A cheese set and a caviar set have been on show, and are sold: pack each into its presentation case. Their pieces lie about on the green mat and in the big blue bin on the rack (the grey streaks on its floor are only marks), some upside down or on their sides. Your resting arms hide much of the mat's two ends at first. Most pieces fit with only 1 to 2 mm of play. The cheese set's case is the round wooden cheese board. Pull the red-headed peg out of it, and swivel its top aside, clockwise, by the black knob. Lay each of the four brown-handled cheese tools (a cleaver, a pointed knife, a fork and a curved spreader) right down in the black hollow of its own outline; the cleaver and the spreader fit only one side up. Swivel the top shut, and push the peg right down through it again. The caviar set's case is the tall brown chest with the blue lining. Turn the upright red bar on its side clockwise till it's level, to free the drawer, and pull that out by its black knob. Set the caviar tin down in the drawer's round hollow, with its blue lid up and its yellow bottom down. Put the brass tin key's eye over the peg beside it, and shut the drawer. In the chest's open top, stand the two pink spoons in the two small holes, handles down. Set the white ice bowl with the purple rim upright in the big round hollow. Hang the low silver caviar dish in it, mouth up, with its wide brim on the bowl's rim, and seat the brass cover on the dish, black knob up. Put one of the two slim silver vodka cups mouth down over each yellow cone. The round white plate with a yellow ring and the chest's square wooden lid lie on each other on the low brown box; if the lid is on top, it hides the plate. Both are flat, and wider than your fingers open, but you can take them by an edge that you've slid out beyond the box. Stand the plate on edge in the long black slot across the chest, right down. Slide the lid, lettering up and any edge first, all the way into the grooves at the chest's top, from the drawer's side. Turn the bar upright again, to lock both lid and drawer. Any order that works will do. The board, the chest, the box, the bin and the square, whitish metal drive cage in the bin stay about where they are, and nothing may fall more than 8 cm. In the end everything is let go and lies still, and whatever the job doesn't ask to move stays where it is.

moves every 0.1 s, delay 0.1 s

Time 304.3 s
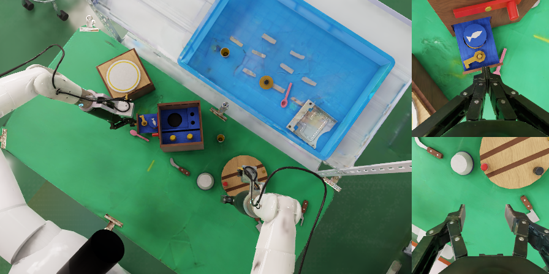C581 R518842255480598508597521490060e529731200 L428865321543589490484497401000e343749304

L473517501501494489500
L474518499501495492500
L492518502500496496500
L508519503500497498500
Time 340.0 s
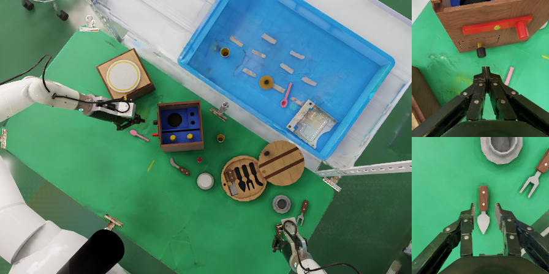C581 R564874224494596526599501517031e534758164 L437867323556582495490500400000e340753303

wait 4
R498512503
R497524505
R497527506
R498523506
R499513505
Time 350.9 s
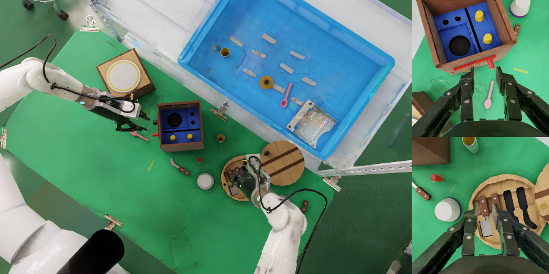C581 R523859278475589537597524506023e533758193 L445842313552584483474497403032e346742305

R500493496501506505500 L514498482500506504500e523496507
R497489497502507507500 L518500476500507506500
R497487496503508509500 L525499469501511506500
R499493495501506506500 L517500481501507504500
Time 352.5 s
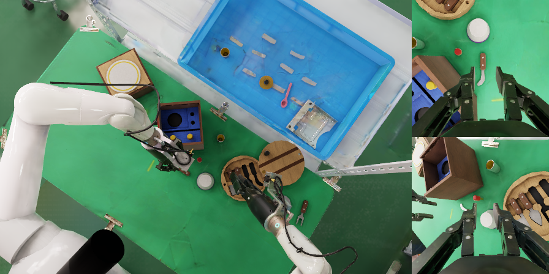C581 R519840274458568560576562482026e535761172 L474847279524595480445496417032e397732307

R499493496502505506500 L504521493502502502500
R498489497504506508500 L502531498503499502500
R500489495503506509500 L502536495503499503500
R500493496502504506500 L502524496e510522499
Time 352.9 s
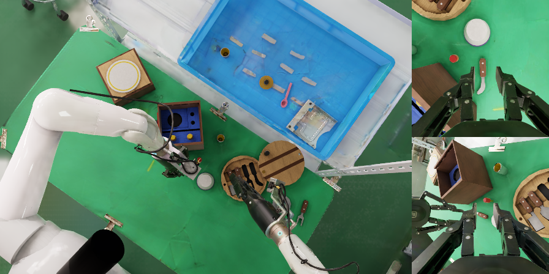C581 R519836273456561565567571479026e534762167 L476857276521596483444498417032e405735305

R499494497502503505500 L501519498e504522501
R498494497502503506500 L500519500501500500500
R499495497501503505500 L500518501502499500500
R499497498501503504500 L500515499
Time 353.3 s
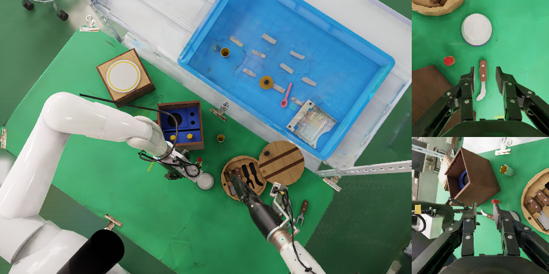C581 R518832272454556569561577479026e533764164 L477866276520597485445499417032e408742305

R500497499501502503500 L500512498e502515500
R500499498501502503500 L500510499501500501500e501515500
R499498498 L500508501
R500499498500501502500 L501507500
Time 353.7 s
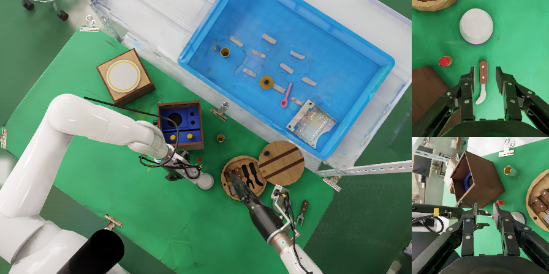C581 R518830272454552571557580478026e533764162 L477871276519597486445499417032e408747305

R500498500501502502500 L501507499
R499498499 L501507499500499500500
R500500498500501502500 L500506499
L500503499e499508500
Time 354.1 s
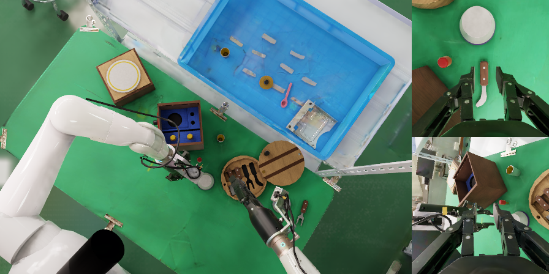C581 R518829272454551573554581478026e533765160 L477873276519597487446499416032e409749304

R499502500 Le499507501
R498502500
hold
hold
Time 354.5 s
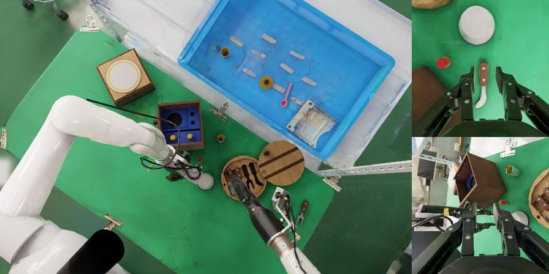C581 R518829271454550573553582478026e533765161 L477874276519597487445499416032e409751304

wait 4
L502512499
L504523499
L505526497
L505522497
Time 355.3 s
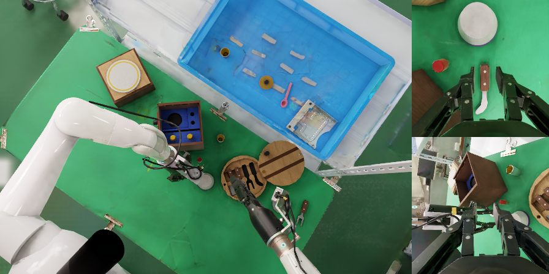C581 R518830271453550573553582478026e533765161 L478879276519597487446499416032e410755304

L503513497
L501505498501501500474e499510499
L502501499501501500474e498507500
L500500499500501500483
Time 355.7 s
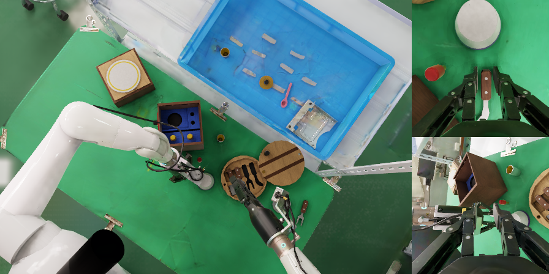C581 R518830271453550573553582478026e533765161 L479884275519597487446500416020e411759302

L500500500500500500492
L500500500500500500492
L500500499500500500492
L500484499
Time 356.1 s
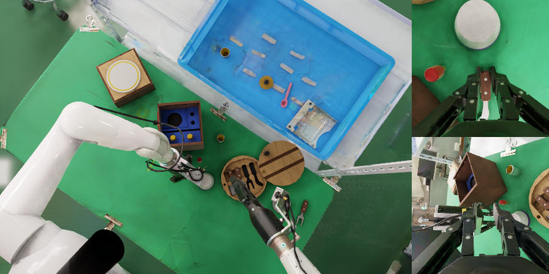C581 R518830271453550573553582478026e533765161 L479884275519597487445500416015e411759302

L500468499
L502475502
L501492501
hold
